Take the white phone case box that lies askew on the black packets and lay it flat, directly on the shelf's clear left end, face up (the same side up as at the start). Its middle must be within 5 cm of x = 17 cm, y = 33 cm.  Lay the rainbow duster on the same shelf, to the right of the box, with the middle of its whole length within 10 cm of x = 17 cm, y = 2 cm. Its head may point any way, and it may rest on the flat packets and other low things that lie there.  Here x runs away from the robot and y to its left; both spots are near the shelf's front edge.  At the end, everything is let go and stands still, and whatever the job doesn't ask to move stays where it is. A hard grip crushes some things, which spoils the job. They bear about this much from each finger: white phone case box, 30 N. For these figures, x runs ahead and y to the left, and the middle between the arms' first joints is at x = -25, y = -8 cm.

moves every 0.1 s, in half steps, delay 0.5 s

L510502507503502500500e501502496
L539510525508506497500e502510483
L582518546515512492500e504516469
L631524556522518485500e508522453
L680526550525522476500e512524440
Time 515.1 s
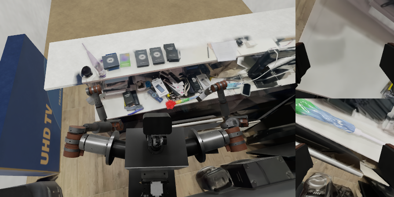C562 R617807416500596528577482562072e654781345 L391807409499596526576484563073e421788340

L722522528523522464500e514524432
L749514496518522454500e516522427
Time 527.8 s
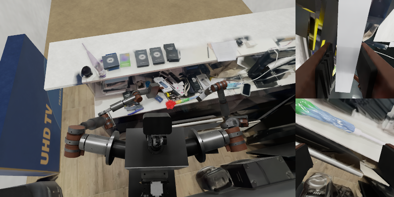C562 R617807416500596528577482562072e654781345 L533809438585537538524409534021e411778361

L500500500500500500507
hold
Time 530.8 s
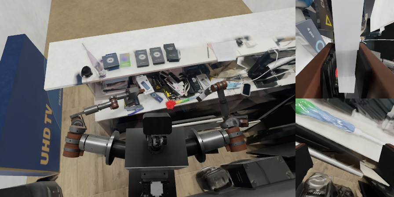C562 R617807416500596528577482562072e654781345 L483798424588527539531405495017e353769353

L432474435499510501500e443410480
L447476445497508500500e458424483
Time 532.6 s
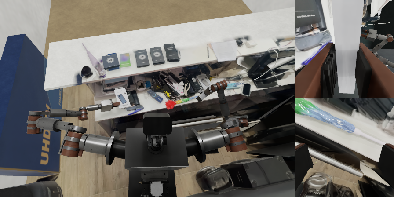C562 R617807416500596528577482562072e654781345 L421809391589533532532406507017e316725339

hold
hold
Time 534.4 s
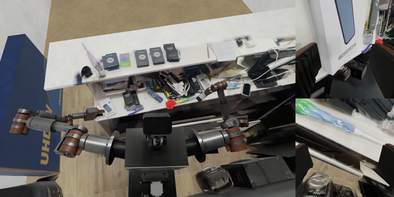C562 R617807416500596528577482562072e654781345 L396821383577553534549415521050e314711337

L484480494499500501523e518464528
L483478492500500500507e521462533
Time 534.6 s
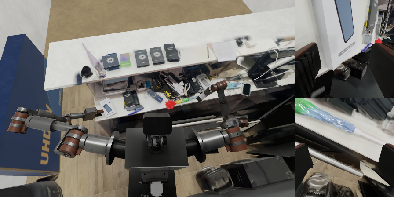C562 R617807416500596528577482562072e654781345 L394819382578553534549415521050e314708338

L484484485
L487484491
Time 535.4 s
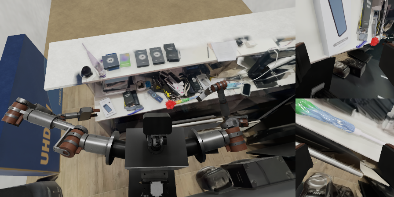C562 R617807416500596528577482562072e654781345 L389811379577554534549416522072e319696345

R479508505496474502500e510486512
R470512505493462505500e516480515
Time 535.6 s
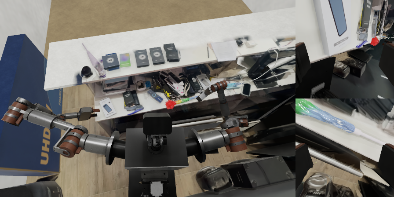C562 R617807416500596528577482562072e654781345 L389811379577554534549416522072e319696345

R466516504490452505500e521474519
R462516503492446506500e525468523
R463516501492442509500e529462521
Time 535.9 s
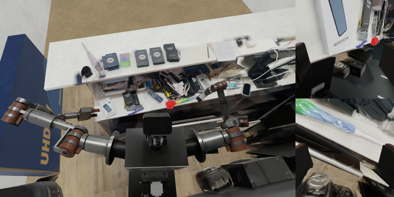C562 R615808416498596526572483567072e655780345 L389811379577554534549416522072e319696345

R470516497490442510500e531458523
R476514497492444512500e532456521
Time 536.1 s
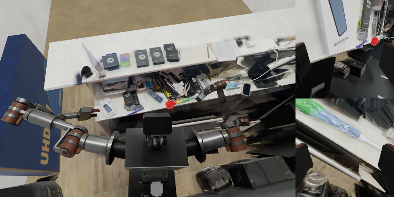C562 R612810416492597523560487579072e657778347 L389811379577554534549416522072e319696345

R482510499495448514500e533452520
R490508499496452519500e535452516
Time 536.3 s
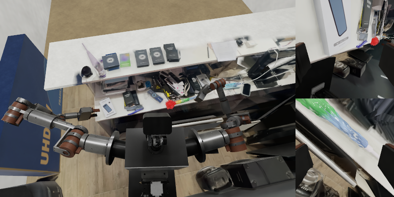C562 R608811417487597519547489588072e659776348 L389811379577554534549416522072e319696345

R500506503499458518500e534452513
R509504508501466517500e532452510
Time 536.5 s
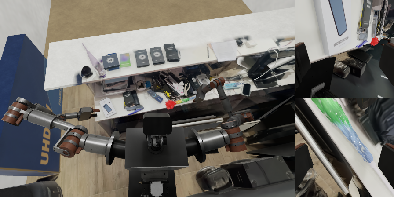C562 R604813416477597510521495598072e663770351 L389811379577554534549416522072e319696345

R516500515502474515500e529454510
R519498518505480515500e526458507
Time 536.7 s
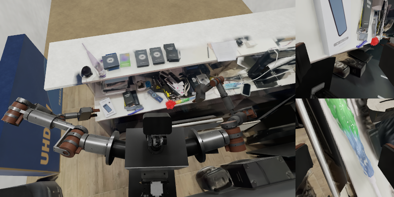C562 R602814416470595503501497600072e667765353 L389811379577554534549416522072e319696345

R523496519506484511500e524464503
R523498516506488508500e517470502
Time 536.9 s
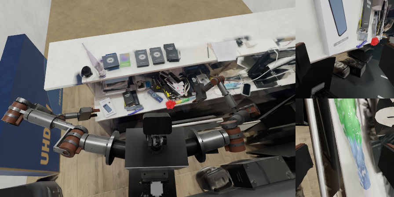C562 R601815416463593498486496599072e670760354 L389811379577554534549416522072e319696345

R519496515505494507500e514478499
R513498509503498503500e508486500
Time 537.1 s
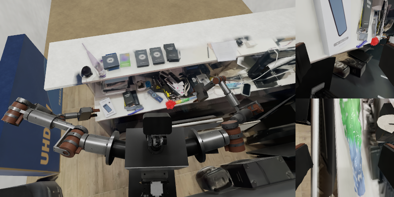C562 R602815418458591496479495598072e672757355 L389811379577554534549416522072e319696345

R504498504e503494500
hold
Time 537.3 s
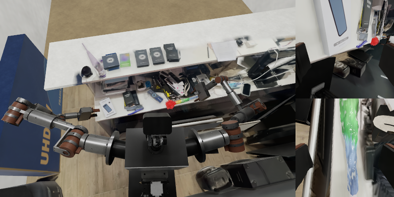C562 R605815420454589495472491596072e675752355 L389811379577554534549416522072e319696345

hold
hold
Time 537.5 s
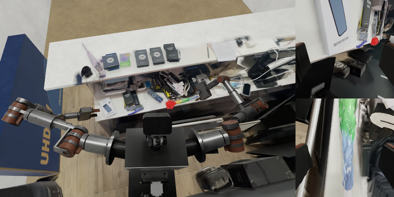C562 R607815421452588496471489595072e676751355 L389811379577554534549416522072e319696345

hold
R494512500500500500490
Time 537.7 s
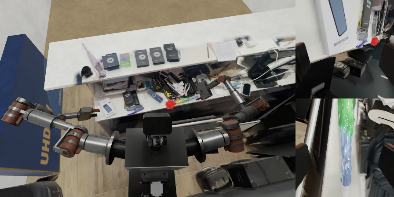C562 R607815421452588496471488595072e677750355 L389811379577554534549416522072e319696345

R489522500499500501490
R487524499499500501480
R487526499501500501480
R489522500501498501482
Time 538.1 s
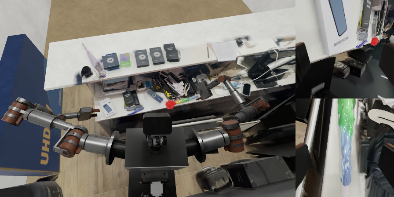C562 R607815422452588496471488595069e677750355 L389811379577554534549416522072e319696345

R489522498500498500489
R486524498
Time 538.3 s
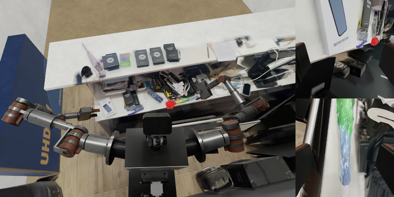C562 R606817422452587496471488595058e676751356 L389811379577554534549416522072e319696345

R484524499
R484524499
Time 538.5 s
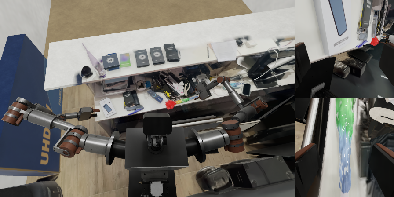C562 R605819422451587497471487595043e675753355 L389811379577554534549416522072e319696345

R486526498
R489522498
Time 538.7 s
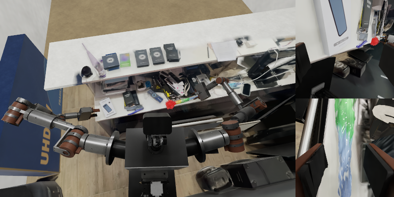C562 R604822422451587496470487595037e674754355 L389811379577554534549416522072e319696345

R493512499500500500490
R497502500500500500490
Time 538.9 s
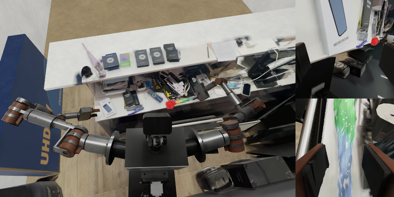C562 R602824422451587496470487595036e672756356 L389811379577554534549416522072e319696345

R500500500500500500480
R500500500500500500481
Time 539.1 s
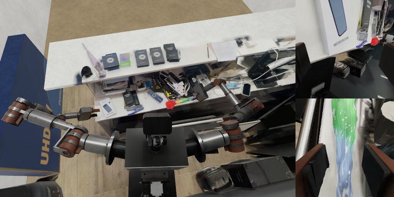C562 R601827422451587496470487595036e671757356 L389811379577554534549416522072e319696345

R500500500500500500487
R499500499500500500489
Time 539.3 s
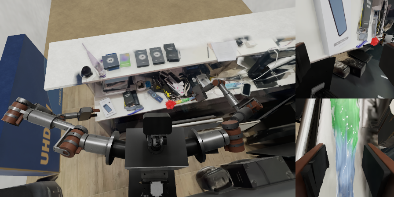C562 R600828422451587496470487595029e671757356 L389811379577554534549416522072e319696345

R499500499500500500489
R500500500500500500494
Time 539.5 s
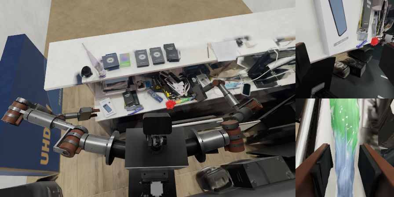C562 R600828422451587496470487595017e671757356 L389811379577554534549416522072e319696345

R500500500500500500494
R501488496500500500494
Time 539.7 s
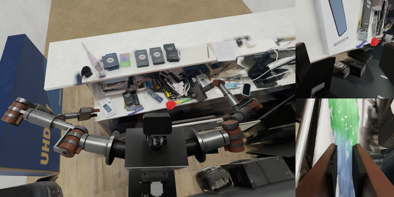C562 R600828422451587496470487595012e671757356 L389811379577554534549416522072e319696345

R503478494
R504474493
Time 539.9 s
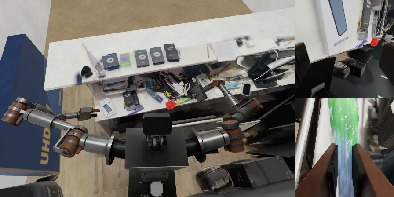C562 R600828422451587496470487595012e671757356 L389811379577554534549416522072e319696345

R502472491
R504472493
R503482497
R500480500
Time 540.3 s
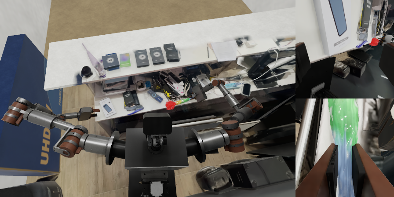C562 R600826421451587496470487595012e672757355 L389811379577554534549416522072e319696345

R499474501
R500472503
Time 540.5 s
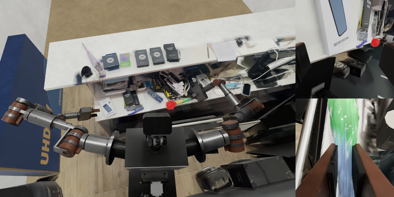C562 R600823420451587496470487595012e673755355 L389811379577554534549416522072e319696345

R499470504
R499470504
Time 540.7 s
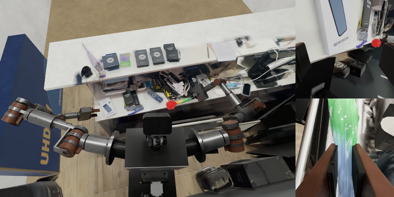C562 R601821419451587496470488595012e674754355 L389811379577554534549416522072e319696345

R499470504
R500470503
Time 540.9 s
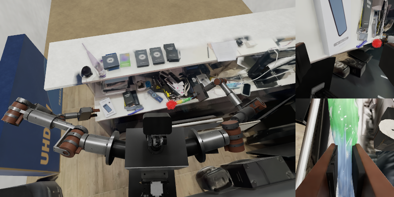C562 R601819419451587496470488595012e675753355 L389811379577554534549416522072e319696345

R500478503
R499492501
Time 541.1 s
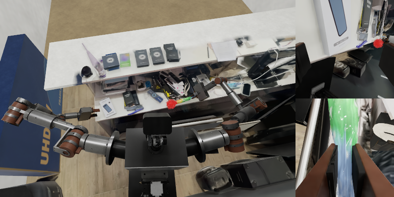C562 R601815419451587496470488595012e675752356 L389811379577554534549416522072e319696345

hold
hold
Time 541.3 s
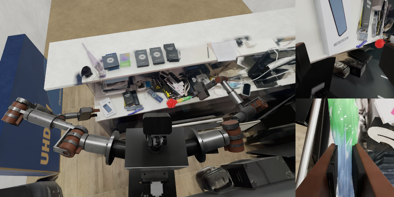C562 R601813420451587496470488595012e675751356 L389811379577554534549416522072e319696345

hold
R487502499e493506505
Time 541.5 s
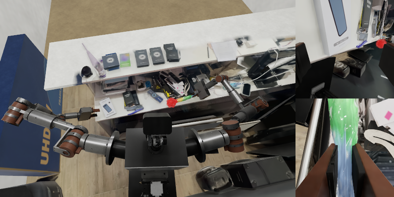C562 R601810420451587496470488595012e676750357 L389811379577554534549416522072e319696345

R453506495496502502490e475520512
R406510490494504503490e449540523
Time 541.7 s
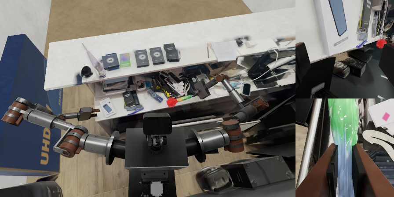C562 R601810420451587496470488595012e676750357 L389811379577554534549416522072e319696345

R362508484496504504490e426554530
R331500477497504506490e405560535
R311486469498504509490e390558534
R302472464499506510490e380554533
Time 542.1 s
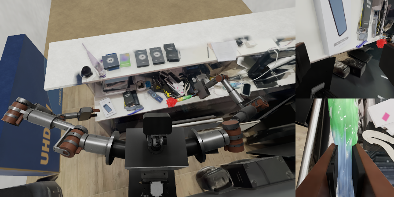C562 R594811420451587496472489595012e672753359 L389811379577554534549416522072e319696345

R306456462500506511490e377544527
R320446459502506513490e382534522
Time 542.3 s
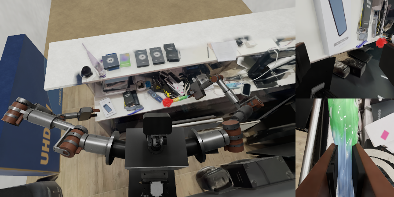C562 R579812418450587495475491596012e663759362 L389811379577554534549416522072e319696345

R348444461502506513490e397522514
R386450468503504511490e418514509
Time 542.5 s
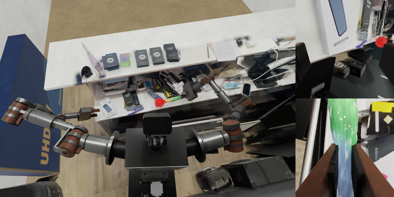C562 R559810414448585496477491597011e652764365 L389811379577554534549416522072e319696345

R433468479502502507490e451508503
R473486491e480502501
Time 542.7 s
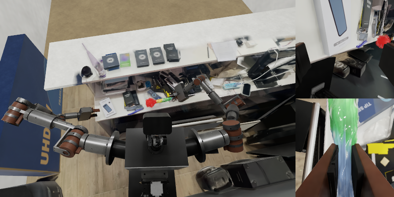C562 R544807411445584497480491597011e642768368 L389811379577554534549416522072e319696345

R494496497
hold
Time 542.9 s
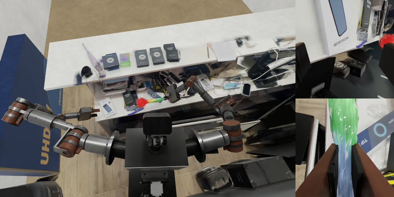C562 R525801406441581499483489598011e629771369 L389811379577554534549416522072e319696345

hold
hold
